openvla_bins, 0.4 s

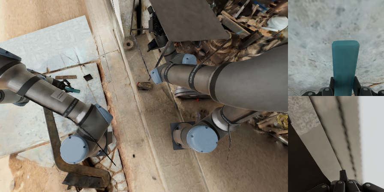R 29 -397 528, -51 -70 -51, -54 71 -44, 0. L -643 -53 1021, 44 31 84, 18 -95 25, 32. Camera 1054, 4 -25 -97

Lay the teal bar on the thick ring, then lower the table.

128 128 128 128 128 128 1 166 92 102 128 124 112 0
